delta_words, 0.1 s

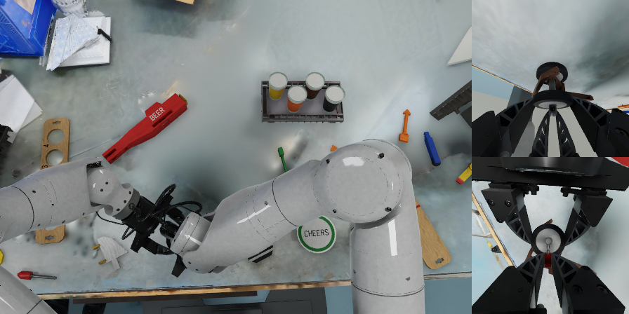R -108 944 116, -22 97 11, 48 1 88, 9. L -140 963 135, 60 71 -36, 50 1 87, 64. Camera 1026, 0 94 34, 100 0 0

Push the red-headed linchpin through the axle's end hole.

R left 2 away 1 tipaway 0 close 9 L right 0 tipaway 0 close 41
